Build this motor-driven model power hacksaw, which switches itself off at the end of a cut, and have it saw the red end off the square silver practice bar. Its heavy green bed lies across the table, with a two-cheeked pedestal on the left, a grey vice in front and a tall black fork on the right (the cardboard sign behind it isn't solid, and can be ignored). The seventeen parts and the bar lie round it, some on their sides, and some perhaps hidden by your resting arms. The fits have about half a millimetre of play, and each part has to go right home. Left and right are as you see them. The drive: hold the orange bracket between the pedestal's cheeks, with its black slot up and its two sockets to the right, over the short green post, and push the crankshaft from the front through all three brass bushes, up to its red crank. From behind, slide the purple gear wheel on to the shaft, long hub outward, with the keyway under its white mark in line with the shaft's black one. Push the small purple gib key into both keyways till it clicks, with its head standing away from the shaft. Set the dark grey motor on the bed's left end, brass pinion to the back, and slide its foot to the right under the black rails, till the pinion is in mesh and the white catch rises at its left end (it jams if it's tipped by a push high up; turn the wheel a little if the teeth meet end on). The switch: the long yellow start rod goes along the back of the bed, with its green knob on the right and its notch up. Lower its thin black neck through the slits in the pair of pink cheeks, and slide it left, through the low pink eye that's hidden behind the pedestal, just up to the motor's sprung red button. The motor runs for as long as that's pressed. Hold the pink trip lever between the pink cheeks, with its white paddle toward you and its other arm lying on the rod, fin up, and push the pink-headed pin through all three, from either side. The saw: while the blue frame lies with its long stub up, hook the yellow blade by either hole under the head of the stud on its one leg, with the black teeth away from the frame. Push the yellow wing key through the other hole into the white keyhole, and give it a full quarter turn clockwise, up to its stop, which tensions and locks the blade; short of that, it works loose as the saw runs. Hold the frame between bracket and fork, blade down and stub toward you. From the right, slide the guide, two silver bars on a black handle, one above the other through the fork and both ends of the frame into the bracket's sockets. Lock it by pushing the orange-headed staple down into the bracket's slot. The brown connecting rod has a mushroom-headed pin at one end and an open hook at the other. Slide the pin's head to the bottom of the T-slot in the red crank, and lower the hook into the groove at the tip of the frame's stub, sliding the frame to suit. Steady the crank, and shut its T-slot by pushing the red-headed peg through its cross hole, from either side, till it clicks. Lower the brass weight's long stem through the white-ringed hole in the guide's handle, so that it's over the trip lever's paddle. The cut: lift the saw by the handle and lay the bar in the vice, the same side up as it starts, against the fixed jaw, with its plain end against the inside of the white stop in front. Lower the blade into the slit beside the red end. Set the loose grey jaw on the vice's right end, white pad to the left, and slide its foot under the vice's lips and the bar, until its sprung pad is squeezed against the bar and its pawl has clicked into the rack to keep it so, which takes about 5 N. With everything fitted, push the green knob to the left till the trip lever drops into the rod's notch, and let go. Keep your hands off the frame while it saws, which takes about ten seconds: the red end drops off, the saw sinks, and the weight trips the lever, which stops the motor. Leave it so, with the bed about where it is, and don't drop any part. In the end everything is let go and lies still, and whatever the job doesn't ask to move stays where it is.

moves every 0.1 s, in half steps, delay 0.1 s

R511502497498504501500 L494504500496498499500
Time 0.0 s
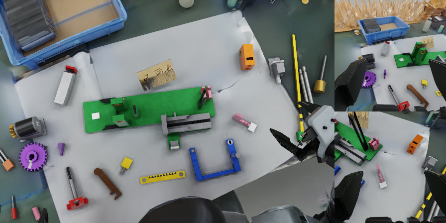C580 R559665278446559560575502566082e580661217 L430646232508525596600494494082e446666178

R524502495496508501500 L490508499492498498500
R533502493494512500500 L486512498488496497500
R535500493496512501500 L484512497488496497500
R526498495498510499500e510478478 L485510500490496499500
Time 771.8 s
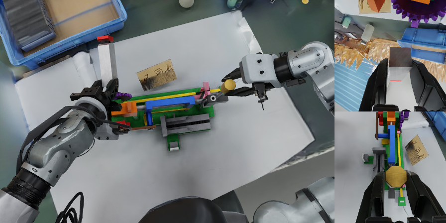C580 R525657290422562488485501599024e577620253 L466661297519563575405530499026e435618224

R498496501 L536456504507496491490
R498496501 L541456501505498491490
R498494501 L542458500505496489490
R496496501 L540458497505496489490
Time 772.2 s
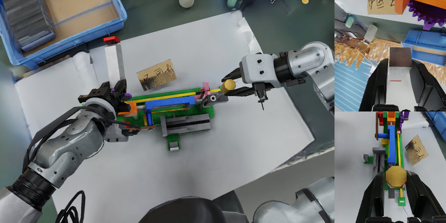C580 R525657291422562488485501599024e577620253 L470659295519565574406532496026e436617224

R496496501 L540458499505496489490
R496496501 L540458499505496491490
R496496499 L533462501507496491490
R496496499 L534464497504498493490
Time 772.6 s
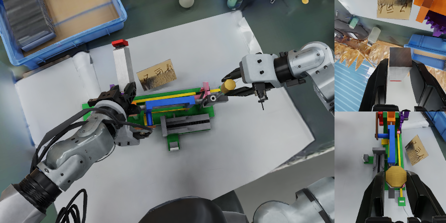C580 R525657290422562488485501599024e577620253 L475658293519567572407535492026e437616225

R498496501 L533466495502498494490
R499496502 L536466492500498494490
R499496502 L536468490500498494490
R498496501 L536468490500498494490
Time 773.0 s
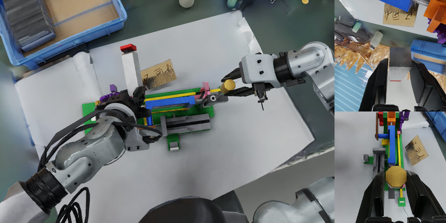C580 R524657290422562488485501599024e577620253 L480657290519570568407536488026e438614227

R498496501 L538468490498498493490
R498496501 L536470490498498493490
R498496501 L528470496502498494490
R498496501 L527472493501500496490
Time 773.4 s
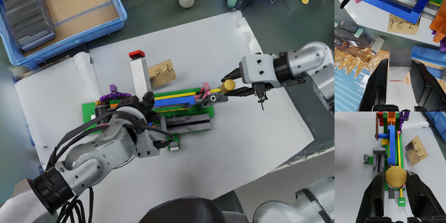C580 R524657290422562488485501599024e577620253 L484657287519575564408536485026e440612228

L528474489499500498490
L534476485497500497490
L532478484497500497490
L532478484496500499490
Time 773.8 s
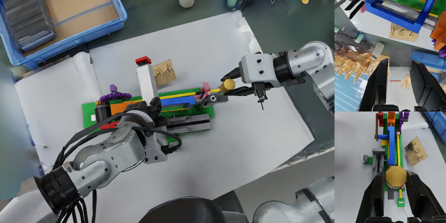C580 R524657291422561488485500599024e577620253 L488656283518579559408534482026e442611230

L532478484496500499490
L528478489499502498490
L524480488498502499490
L525484484496502501490
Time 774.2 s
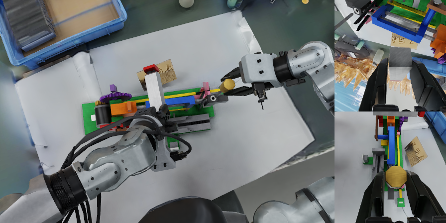C580 R524657291422561488485500599024e577620253 L491657280517583554407531481026e444609231

L529484479495502503490
L527486479493502502490
L527486479493502502490
L523486486496502501490
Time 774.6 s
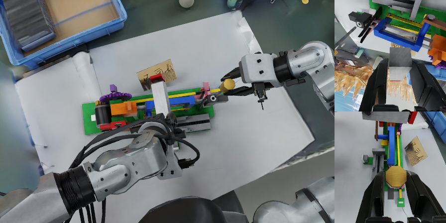C580 R524657291422561488485500599024e577620253 L495658275514588546405526480026e447608233

L520486487497502503490
L519488485496502505490
L520492481494504507490
L521494479494502507490
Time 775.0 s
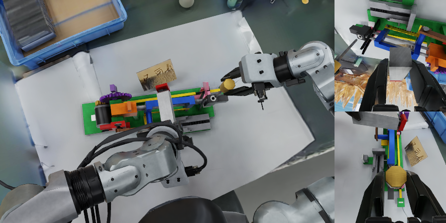C580 R524657291422562488485500599024e577620253 L497659270510591540404519481026e450606234

L520494481494502505490
L518494482496502505490
L515498484496504505490
L515498485498504506490
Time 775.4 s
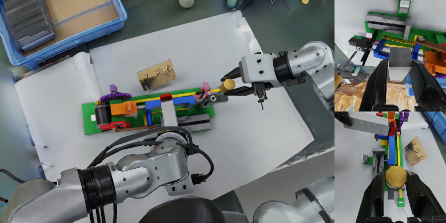C580 R524657291422562488485500599024e577620253 L499661266505594533402512482026e453605236

L514498487498504506490
L513496489498504506490
L513496489499502504490
L512494495
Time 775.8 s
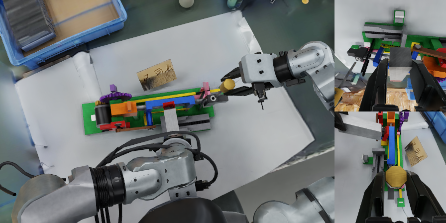C580 R524657291422562488485500599024e577620253 L500663262500596528401505484026e456605237

L511494499504500501490
L508498500
L508498500504502501490
L508498502
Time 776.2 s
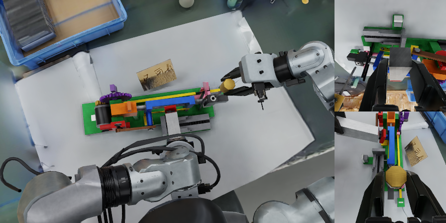C580 R524657291422562488485500599024e577620253 L501664261498596527401502485026e458605238

L508500502
L507500504502500499490
L505500504
L507498504
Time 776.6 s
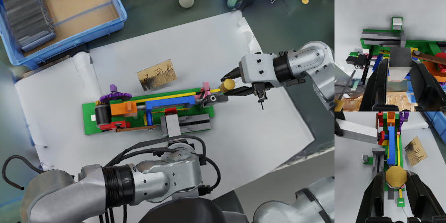C580 R524657291422562488485500599024e577620253 L501666260497597526401501485026e459605239

L507498504504500499490
L507500504
L507500504
L505500504504500499490
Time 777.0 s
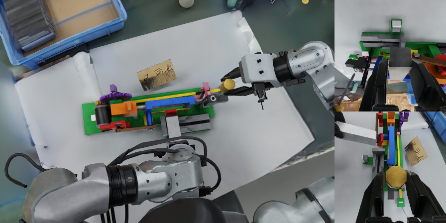C580 R524657291422562488485500599024e577620253 L501667259496597525401499486026e460605239

L507500504
L507500504502500499490
L507498504
L507496506
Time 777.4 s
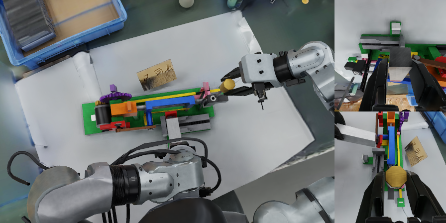C580 R524657291422562488485500599024e577620253 L501669259495597524401498486026e461605240

L506494508
L507492506
L507492506
L507492506
L506492508
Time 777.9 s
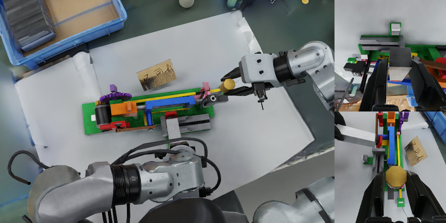C580 R524657291422562488485500599024e577620253 L501669259495597524401498486026e461606240

L506490508
L506490508
L506490508
L506490508
L506490508
L506492508
L507492506
L507492506
L507492506
L507492506
L507492506
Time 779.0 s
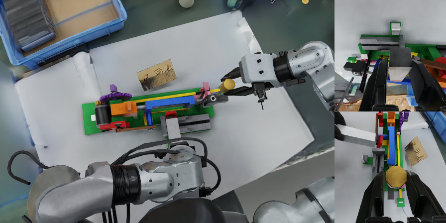C580 R524657291422562488485500599024e577620253 L501669259495597525401499486026e461606240

L505492506
L505492506
L505494506
L505494506
L505494504
L505494504
L505494504
L505494504
L505494504
L503494503
L501496502
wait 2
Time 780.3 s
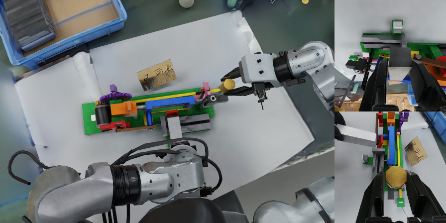C580 R524657291422562488485500599024e577620253 L502668259496597526401500486026e461605240

hold
R500504500
R498506499
R496508499
R496512499501502498490
R498514499
R501512498
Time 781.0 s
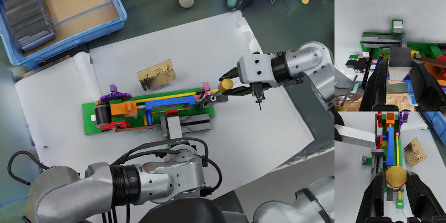C580 R523657291422561489485499599024e577620253 L502668259496597526401500486026e461605240

R502510499
R502508499
R504508499
R504508499
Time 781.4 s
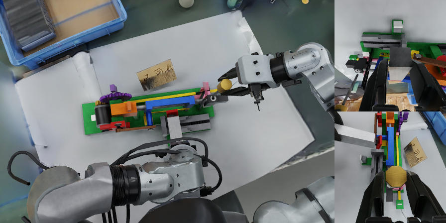C580 R523657291422562489485498599024e577620253 L502668260496597526401500486026e461605240

R504508499
R504508499
R504508499
R502506499
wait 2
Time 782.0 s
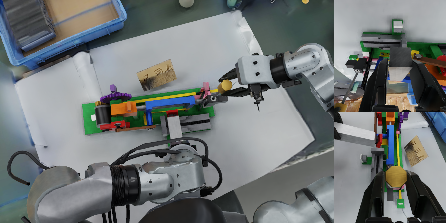C580 R523658291422562489485499599024e577620253 L502668260496597526401500486026e461605240

hold
R502498499
R504496499
R504496501
R502496501
R501496502
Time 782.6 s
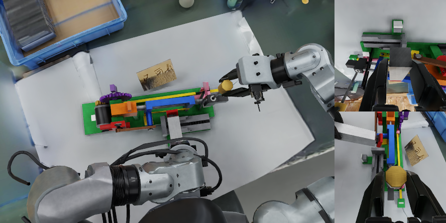C580 R524658291422562489485500599024e577620253 L502668260496597526401500486026e461605240

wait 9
R498500499
R499502498
R499506498
R499508498
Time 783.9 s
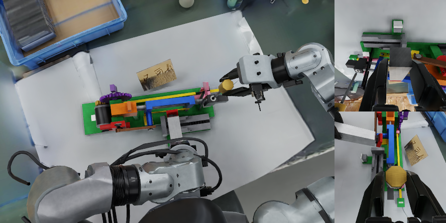C580 R524658291423562489485500599024e577620253 L502668260496597526401500486026e461605240

R500510500
R499512498
R499514498
R501516498
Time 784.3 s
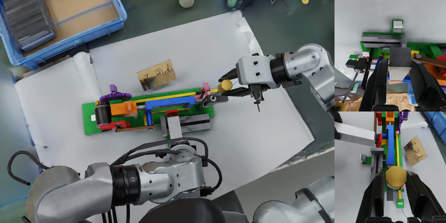C580 R523659291422562489485499599024e577620253 L502668260496597526401500486026e461605240

R501516498
R501516498
R501514498
R500516500
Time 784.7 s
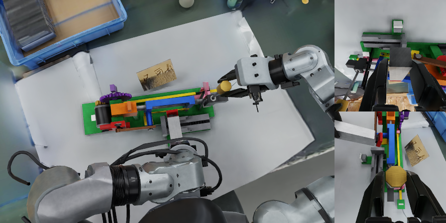C580 R523660291422562489485499599024e577621253 L502668260496597526401500486026e461605240

R500518500
R500500500500500500490
R500500500
hold
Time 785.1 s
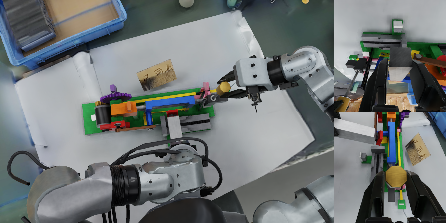C580 R523661290422562488485499599024e577621254 L502668260496597526401500486026e461605240

hold
hold
R501498502
R501498502499500498490
R501498502
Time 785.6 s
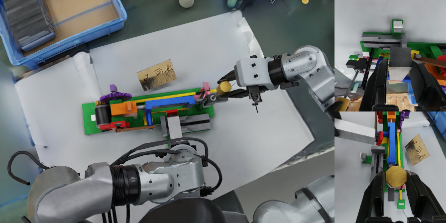C580 R523661290422562488484499599024e577621254 L502668260496597526401500486026e461605240

hold
hold
hold
hold
